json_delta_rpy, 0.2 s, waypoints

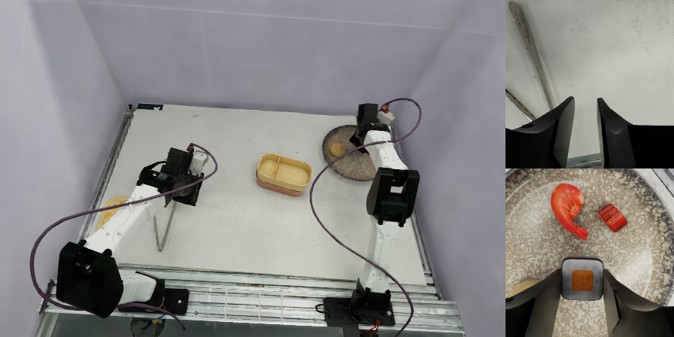R 573 -389 73, 51 -46 -72, -67 -74 0, 41. L 291 224 121, 48 -13 -87, -26 -96 0, 25. Camera -123 32 950, 54 0 -84, 5 -100 3

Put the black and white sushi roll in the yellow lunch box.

{"right": {"position": {"x": -21.1, "y": 37.2, "z": 27.7}, "rotation": {"roll": 0.4, "pitch": -0.1, "yaw": 4.8}, "grip": 0.37}, "left": {"position": {"x": 0.1, "y": 0.0, "z": 0.3}, "grip": 0.31}}
